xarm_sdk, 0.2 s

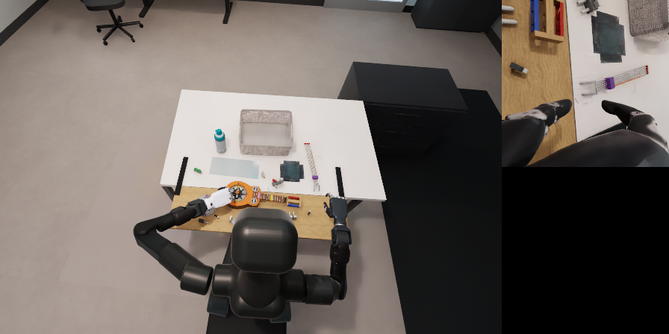R 426 -321 175, 61 33 -72, 77 -6 63, 28, tips -17 93 167, -16 146 178, -33 104 137, -39 104 115, -53 104 115. L 432 182 94, 41 -3 -91, 16 -98 10, 26, tips 42 108 148, 41 161 145, 50 116 106, 63 116 91, 86 113 82. Camera -88 29 1286, 52 3 -86, 8 -100 2
right.set_servo_cartesian([426.3, -321.4, 174.7, 138.5, -17.0, 100.1])
right.set_gripper_position(366)
right.move_thumb(-16.5, 93.5, 167.4)
right.move_index(-15.8, 145.9, 177.6)
right.move_middle(-33.4, 104.4, 136.7)
right.move_ring(-38.9, 104.2, 115.3)
right.move_little(-53.5, 103.9, 114.7)
left.set_servo_cartesian([432.0, 182.5, 94.1, 173.8, -23.3, 11.5])
left.set_gripper_position(365)
left.move_thumb(41.7, 107.5, 147.9)
left.move_index(41.3, 161.3, 145.4)
left.move_middle(49.9, 116.3, 106.3)
left.move_ring(62.6, 115.7, 91.1)
left.move_little(85.6, 113.3, 82.0)

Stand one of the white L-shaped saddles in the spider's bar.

right.set_servo_cartesian([426.2, -321.3, 174.6, 138.5, -17.0, 100.1])
right.set_gripper_position(419)
right.move_thumb(-16.5, 93.8, 167.3)
right.move_index(-15.8, 145.2, 177.5)
left.set_servo_cartesian([414.0, 192.4, 87.0, 171.5, -19.6, 20.3])
left.set_gripper_position(326)
left.move_thumb(41.7, 107.4, 147.9)
left.move_index(41.4, 161.5, 145.4)
